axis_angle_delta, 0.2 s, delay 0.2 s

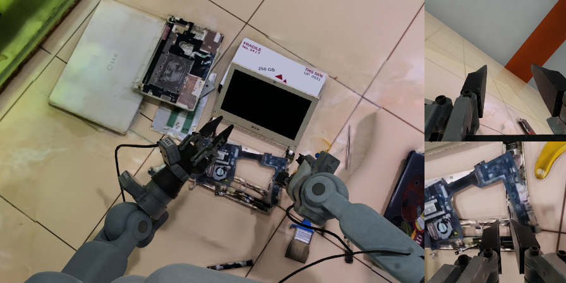R 391 -92 99, 22 26 -94, -27 -91 -31, 13. L 428 68 368, 85 -51 16, -48 -60 64, 46. Camera 97 15 1467, 25 6 -97, 23 -97 0

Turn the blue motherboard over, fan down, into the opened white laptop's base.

right position: 0.4 -0.1 -1.1; rotation: -0.67 0.09 0.74 8.1; gripper: 4.8
left position: 0.0 0.0 0.0; rotation: 0.78 0.44 0.45 0.1; gripper: 4.5
